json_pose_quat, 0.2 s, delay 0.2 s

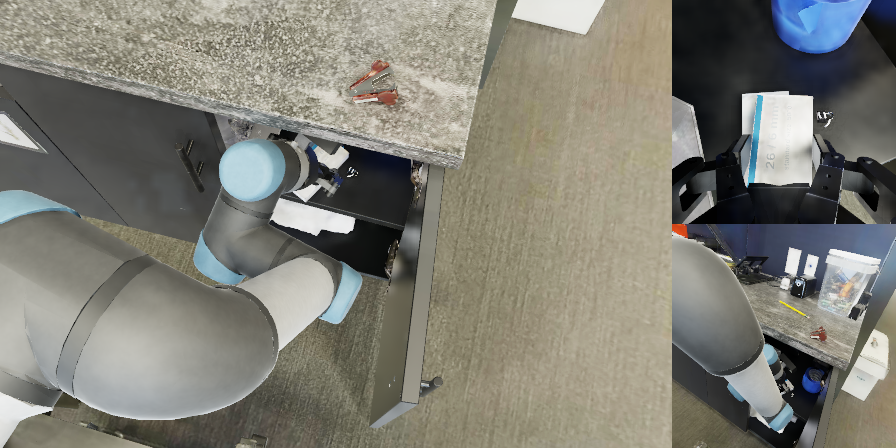R 812 -81 48, 47 -15 -87, -40 -91 -6, 52. Camera 379 -224 1075, 31 8 -95, 25 -97 0
{"arm": {"position": [0.812, -0.081, 0.048], "rotation": [0.026, 0.945, -0.207, 0.253], "gripper": 0.052}}

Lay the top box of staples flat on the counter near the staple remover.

{"arm": {"position": [0.756, -0.072, 0.074], "rotation": [0.029, 0.949, -0.207, 0.234], "gripper": 0.035}}
